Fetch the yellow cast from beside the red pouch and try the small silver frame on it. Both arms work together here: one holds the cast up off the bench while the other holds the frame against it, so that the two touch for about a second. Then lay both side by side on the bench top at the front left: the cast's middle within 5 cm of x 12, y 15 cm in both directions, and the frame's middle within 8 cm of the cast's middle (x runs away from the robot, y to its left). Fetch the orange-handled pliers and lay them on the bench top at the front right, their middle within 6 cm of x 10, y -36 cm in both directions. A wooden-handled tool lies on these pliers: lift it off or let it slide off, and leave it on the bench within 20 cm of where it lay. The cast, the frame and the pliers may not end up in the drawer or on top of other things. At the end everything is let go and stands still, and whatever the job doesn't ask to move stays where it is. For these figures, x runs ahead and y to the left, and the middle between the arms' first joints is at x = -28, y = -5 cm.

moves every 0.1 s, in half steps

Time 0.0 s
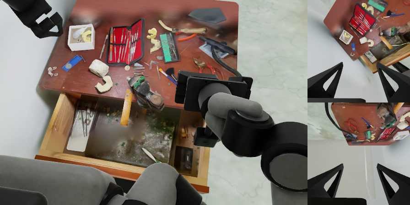C566 R524606310508563577401497513089e546619211 L430604352505595531563521425089e376548285

R505518515505504515460 L496526505495508513460
R509534530507506529460 L489550511492512525460
R511544535509506536460 L492574508485516531460e531522550
R511536535510508537472e474560504 L492576510484518532471e536524550
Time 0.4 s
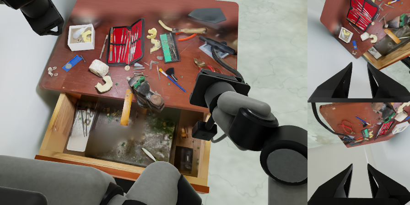C566 R527614316499561579404476517034e543625210 L429613354492596527551527419034e379551292

R509540534510508537488e474560506 L488570512486518533487
R510532537512508533500 L490570509486518533500
R512534538511508535500 L489572506485520531500
R509544534509506536500 L486564507486524529500
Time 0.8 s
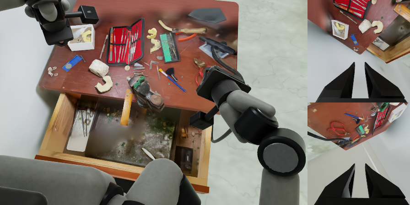C566 R531621324490553584415452520026e539632209 L426629356473594519533527409025e387555299

R509546534508508538500 L485548515491528522500e556460487
R509544534508508538500 L481542518490530519500e552462485
R509542536509508536500 L478530521490532518500
R510540537509510536500e483538515 L479530519490534513500
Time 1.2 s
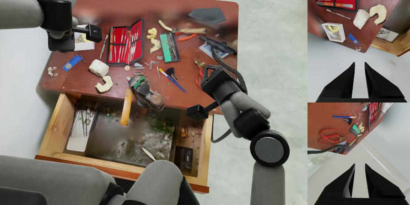C566 R532631331482545588432430522026e537636208 L422639358465592517507521403025e395550298

R507538540506512537500e483540521 L471532512489534511500
R507526544509512536500 L466532514487532510500
R506522548507514535500 L466526514486532507500
R501530548502514536500 L463524515487534505500
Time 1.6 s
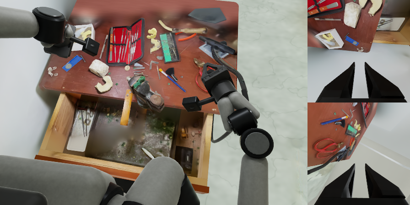C566 R533640340480537591456414526026e535642212 L418647360464592517480511403025e394549296

R497526549501514533500e491528531 L462522512488534503500
R494522550501516533500e487532536 L453520513487532501500
R491518553499518534500 L454518511487532501500
R490520554495518533500 L454516511487532501500
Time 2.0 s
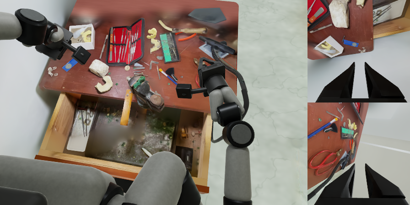C566 R532647350482534593483406531026e533647218 L411652362468593517455501411025e390550294

R485518557494518530500 L455518509487532501500
R483514556492518529500 L455520509487532501500
R476510557489518530500 L454524507484530502500
R475508559488520529500 L454526507484532502500
